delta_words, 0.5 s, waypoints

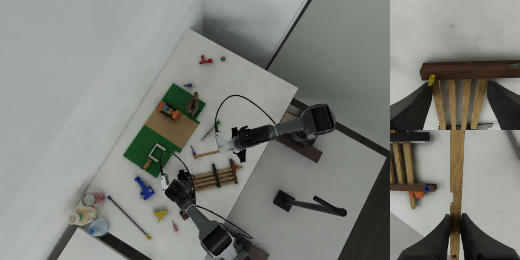R 177 1340 150, -4 100 -2, -22 1 98, 11. L -23 1420 -9, 22 97 7, -21 -2 98, 65. Camera 1440, 0 99 17, 100 0 0

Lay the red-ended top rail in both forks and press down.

R left 40 down 45 near 22 tipaway 1 ccw 1 tipright 2 close 11 L right 3 tipnear 1 ccw 1 tipright 1 close 40
